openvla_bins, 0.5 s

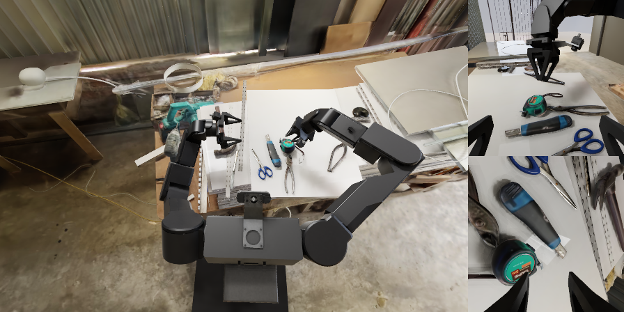R 246 -81 1104, -52 36 77, -77 -60 -23, 35. L 20 -106 1054, 100 2 -1, -2 86 -50, 99. Camera 1281, 0 -51 -86

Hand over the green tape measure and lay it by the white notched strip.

132 129 153 98 170 79 232 128 128 128 128 128 128 252
